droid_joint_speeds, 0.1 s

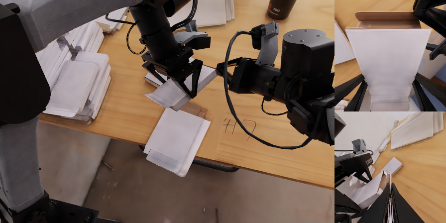R joints 29 103 50 26 -25 29, 383 -14 123, 50 76 -40, 48 -64 -60, 5. L joints -26 123 108 -81 25 10, 325 75 114, -26 -34 -90, -50 -75 43, 87. Camera 40 -10 558, 43 19 -88, 23 -97 -10

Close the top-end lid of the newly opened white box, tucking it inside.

[0.02, 0.00, 0.00, -0.01, 0.02, 0.01, 0.95, 0.00, 0.00, 0.00, 0.00, 0.00, 0.00, 0.15]
